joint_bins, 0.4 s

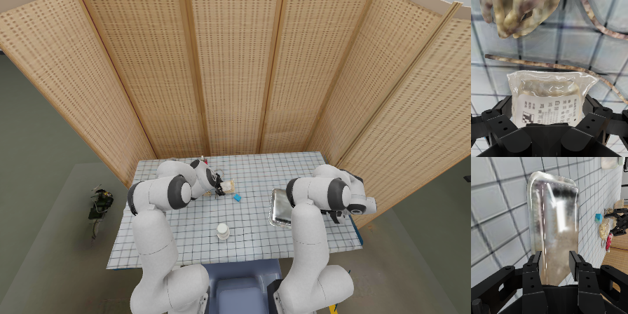R joints 13 46 -58 -125 76 83 58, 420 -410 73, 23 78 -59, 14 57 81, 35. L joints 18 38 -27 -120 -26 158 -124, 585 103 19, 7 -43 -90, 99 17 0, 85. Camera -69 43 1153, 63 -2 -78, -1 -100 1

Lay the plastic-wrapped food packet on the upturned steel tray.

128 116 133 141 117 108 143 104 128 128 128 128 128 128 128 255
